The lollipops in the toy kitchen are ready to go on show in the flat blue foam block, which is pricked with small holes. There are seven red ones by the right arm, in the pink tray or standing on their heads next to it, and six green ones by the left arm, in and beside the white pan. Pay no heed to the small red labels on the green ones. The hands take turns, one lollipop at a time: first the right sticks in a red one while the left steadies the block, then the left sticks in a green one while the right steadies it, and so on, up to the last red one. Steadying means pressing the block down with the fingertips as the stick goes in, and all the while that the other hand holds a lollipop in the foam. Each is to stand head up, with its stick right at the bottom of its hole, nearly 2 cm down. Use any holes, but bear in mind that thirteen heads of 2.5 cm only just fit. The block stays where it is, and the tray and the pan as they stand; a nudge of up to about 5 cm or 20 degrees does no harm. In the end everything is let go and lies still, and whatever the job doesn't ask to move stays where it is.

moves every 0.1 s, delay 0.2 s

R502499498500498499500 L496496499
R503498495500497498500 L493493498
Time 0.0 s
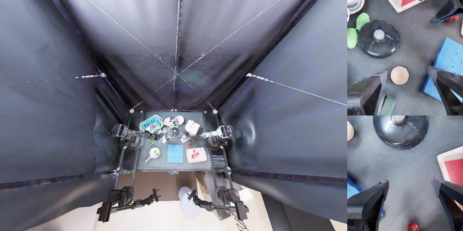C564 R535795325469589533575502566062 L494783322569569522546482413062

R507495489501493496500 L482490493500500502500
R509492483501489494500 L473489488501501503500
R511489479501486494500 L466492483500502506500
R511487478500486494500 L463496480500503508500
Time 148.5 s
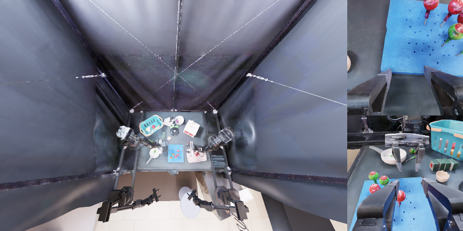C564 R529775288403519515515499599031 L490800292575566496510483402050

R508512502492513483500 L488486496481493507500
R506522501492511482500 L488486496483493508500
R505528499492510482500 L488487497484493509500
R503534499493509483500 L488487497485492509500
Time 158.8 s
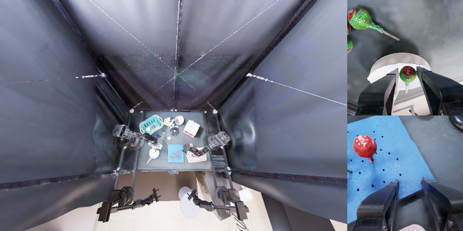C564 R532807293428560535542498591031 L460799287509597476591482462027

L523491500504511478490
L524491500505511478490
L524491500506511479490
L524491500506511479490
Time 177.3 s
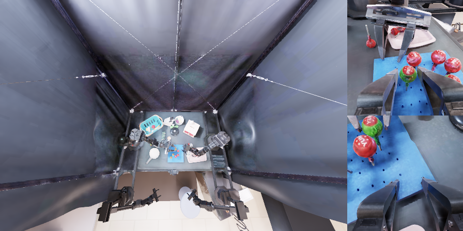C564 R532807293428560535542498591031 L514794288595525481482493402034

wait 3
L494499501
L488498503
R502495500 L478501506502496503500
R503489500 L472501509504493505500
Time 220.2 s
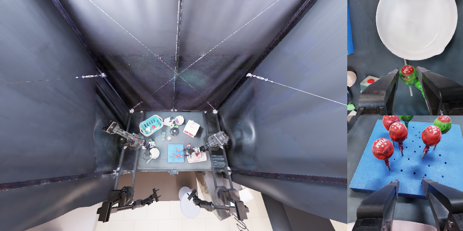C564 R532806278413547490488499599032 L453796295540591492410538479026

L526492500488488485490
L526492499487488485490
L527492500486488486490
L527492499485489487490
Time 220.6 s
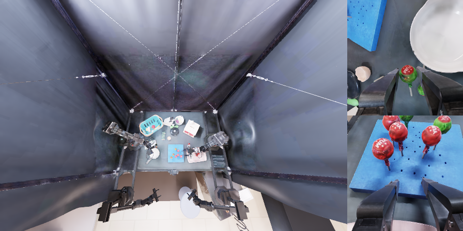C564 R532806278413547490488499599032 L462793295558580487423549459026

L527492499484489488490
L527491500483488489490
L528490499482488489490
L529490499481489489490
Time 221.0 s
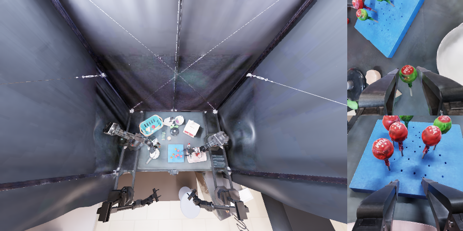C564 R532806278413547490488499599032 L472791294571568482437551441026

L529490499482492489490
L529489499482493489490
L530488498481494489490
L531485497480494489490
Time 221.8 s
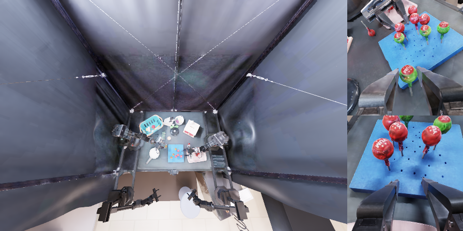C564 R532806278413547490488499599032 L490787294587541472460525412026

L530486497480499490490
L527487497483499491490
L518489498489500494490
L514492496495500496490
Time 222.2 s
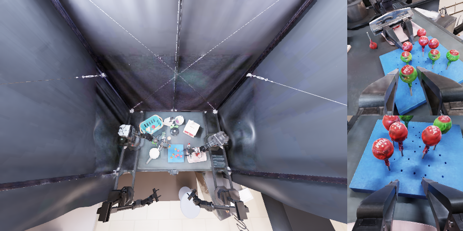C564 R532806278413547490488499599032 L500785293591526467464507407026

L513495496498500497490
L513497496499500497490
L511497494499501497490
L510495494499501497490
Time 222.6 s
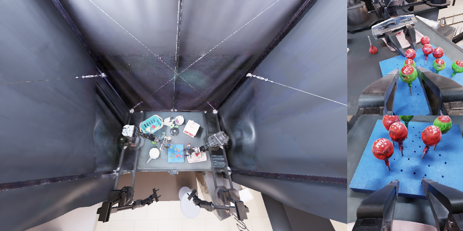C564 R532806278413547490488499599032 L504786293592523467465504406026

L508494494500501497490
L508494494500501497490
L508495493
L507494494
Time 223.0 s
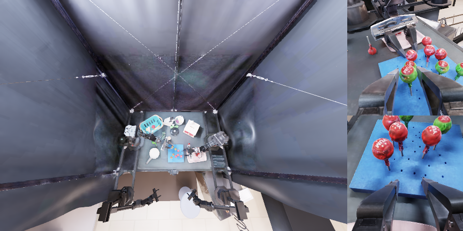C564 R532806278413547490488499599032 L506787292592523467465504406026

L505492495500501497490
L504491496499501497490
L503491497
L502491497
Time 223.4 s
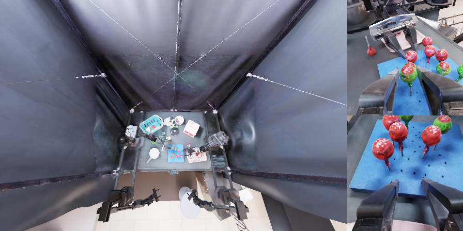C564 R532806278413547490488499599032 L507788291592523467465504406026

L502491496
L502491497
L502491497
L502491497
L502490497
L502490497
L502490497
L502490497
L502490497
L502490497
L502490497
L502490497
L501492497
L501492498
L501491498
L501492498
L501492497
L501492497
L501492498
L501492498
L501492498
L501494497501501497490
L500497497502501497490
L499500497503502497490
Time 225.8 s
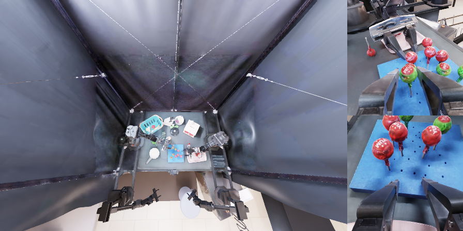C564 R532806278413547490488499599032 L508787291592522467465504406026

L499504497503502497490
L498502497502501498490
L498501498
L499501498
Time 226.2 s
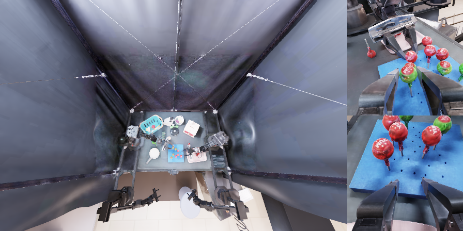C564 R532806278413547490488499599032 L508789291592521467464508407026

L499500498
L498499497
L498498497
L498498497
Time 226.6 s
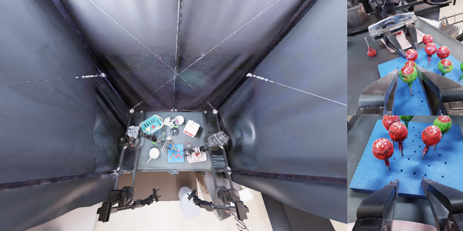C564 R532806278413547490488499599032 L508789291592521467465508407026

L498498498
L498498498
L498497498
L498497498
L498497498
L498497498
L498498498
L499498498
L499498498
L498499498
L498499499
L498499499
L498499499
L499499499
L499499499
L499499499
L498499499
L498499499
L499499499
L499499499
L499499499
L498499499
L497499498
L497501498
L498502499
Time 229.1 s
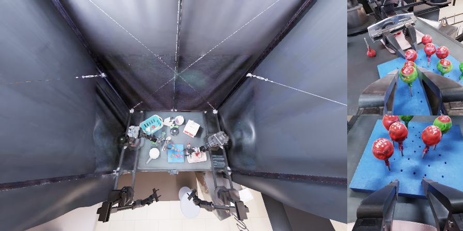C564 R532806278413547490488499599032 L508790291592521467464508407026

L499504500
L499508500
L499508500
L499508500
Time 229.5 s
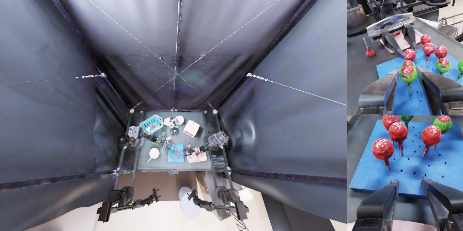C564 R532806278413547490488499599032 L507790290592520466464509407026

L499508500
L499510500
L498511500
L498512500
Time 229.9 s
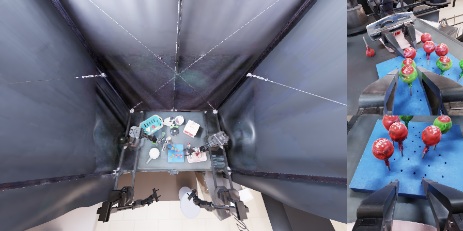C564 R532806278413547490488499599032 L508791291592519467465509407026

L498513500
L499510500
L499509499
L499508499
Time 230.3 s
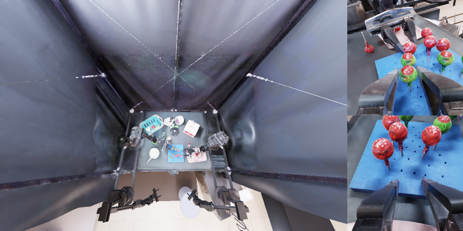C564 R532806278412547490488499599032 L507795291592520467465509407026

L499509499
L500500500500500500490
L500500500
hold
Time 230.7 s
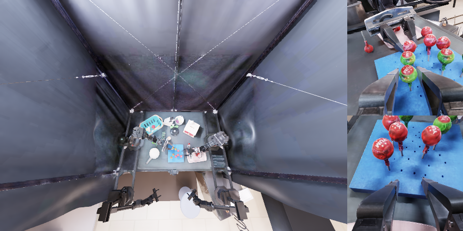C564 R532806278412547490488499599032 L507795291592518467465509407026

hold
hold
L500500500500500500514
L500500500500500500506
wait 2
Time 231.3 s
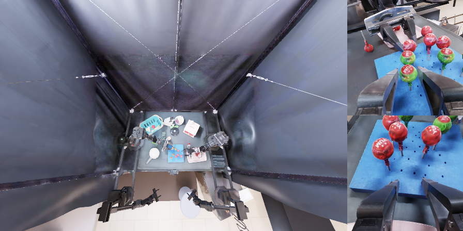C564 R532806278412547490488499599032 L507796291592519467465509407033

hold
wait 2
L495498502
L489497504
R501495500 L484499506502498504500
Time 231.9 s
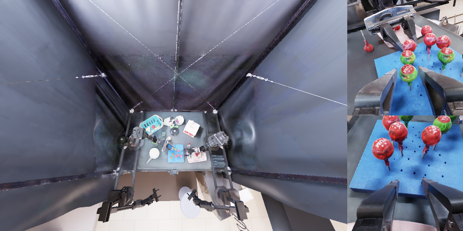C564 R532806278412547490488499599032 L507795291592519467465509407032

R503490500 L483500508504495509500
R506482502498500497500 L483504508505492515500
R506474503496500496500 L483507505505491518500
R505472507493500492518 L485510503503490520500
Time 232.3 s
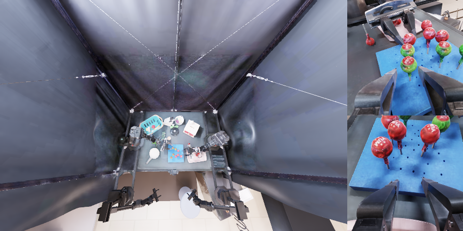C564 R534806279415551490488499599032 L502796293592529472468509406032

R504477511491500487518 L487513503501489521500
R503481515491501484511 L490515503499490519500
R500481514492500484500 L494514502498491517500
R499480512493499483500 L499511501498494510500
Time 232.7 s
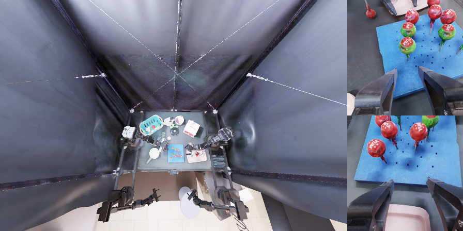C564 R538801283425565486491510599049 L497802293584552483478504403032

R499481513495499483500 L502507500499497504500
R498481513497499483500 L503506500
R497481513499498483500 L503507499
R497481513500498483500 L503504499
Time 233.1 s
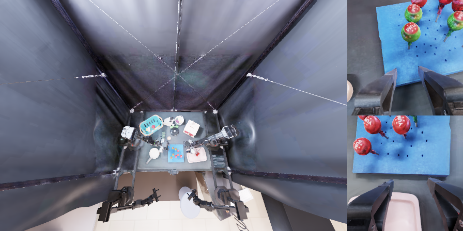C564 R541799289448583481495520598049 L496805294579559487483501401032

R497482513501498482500 L502504499
R497485513502498481500 L501504500
R496485513503497482500 L501504499
R496486512503497482500 L500504499
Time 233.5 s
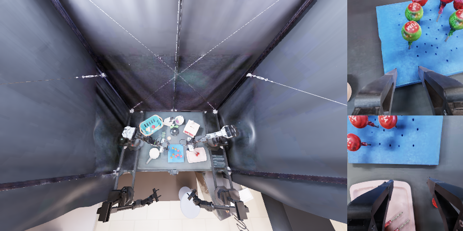C564 R543796293469593480498520598049 L496806294580558487483501401032

R496486511504497482500 L501503500
R497487511504498482500 L500503500
R497487511505498482500 L500503499
R496487511505498482500 L500503499
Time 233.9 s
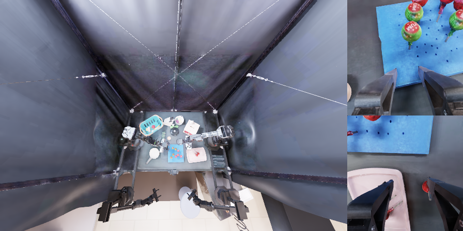C564 R545794297495599484499516599049 L496806294580558487483501401032

R496488511506498482500 L500503500
R496488511506498482500 L500503500
R497488510506498483500 L500503500
R497489509506498485500 L500503500
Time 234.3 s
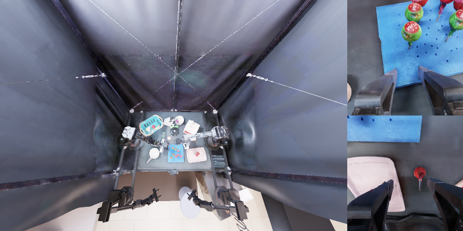C564 R546793301522597491500509600049 L496806294580558487483501401032

R497490508506498486500 L500503500
R496493505504499490500 L500503500
R497497503503499494500 L500503500
R495496500 L500503500
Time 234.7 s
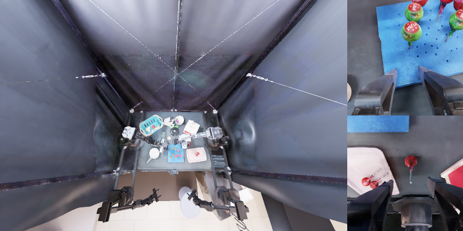C564 R548792304542591498500502600049 L496806294580558487483501401032

R495497499 L500503500
R495499498500499503500 L500503500
R495499498500499503500 L500503500
R496498498500499503500 L500503500
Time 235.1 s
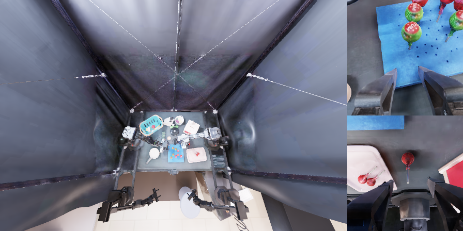C564 R548793305546589499500501600049 L497806294580558487483501401032

R497497498 L499503500
R496496498 L499503500
R496496498 L499503500
R496495498 L499503500
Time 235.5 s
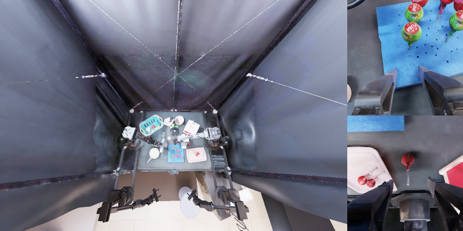C564 R548794305545589499500501600049 L497806294580558487483501401032

R496495498 L499503500
R496495498 L499503500
R496495498 L499503500
R496495498 L499503500
R496495499 L499503500
R496495499 L499503500
R497496499 L499503500
R497496499 L499503500
R497496499 L499503500
R497496499 L499503500
R497495498 L499503500
R497495498 L499503500
R497496499 L499503500
R497496499 L499503500
R497496498 L499503500
R497495498 L499503500
R497496499 L499503500
R497495499 L499503500
R497495498 L499503500
R497496498 L499503500
R499500499500499502484 L499503500
R501505498500499502484 L499503500
R506513498500499501490 L499503500
R509519498 L499503500
